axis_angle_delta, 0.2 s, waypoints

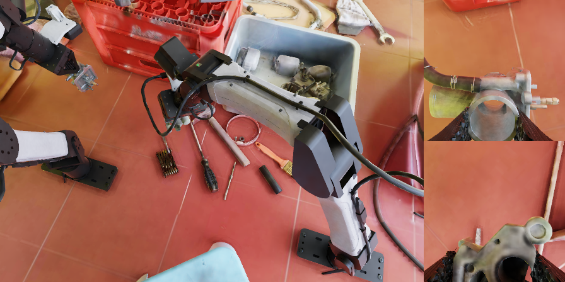R 205 142 108, 6 41 -91, 67 -69 -27, 57. L 214 427 169, 33 -8 -94, -22 -98 1, 33. Camera -113 -59 728, 39 12 -91, 31 -95 1

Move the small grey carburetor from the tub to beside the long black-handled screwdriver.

right position: 1.0 4.2 1.5; rotation: 0.65 -0.53 -0.54 7.5; gripper: 1.6
left position: 0.0 -0.2 0.5; rotation: -0.15 -0.94 -0.30 1.3; gripper: 0.0
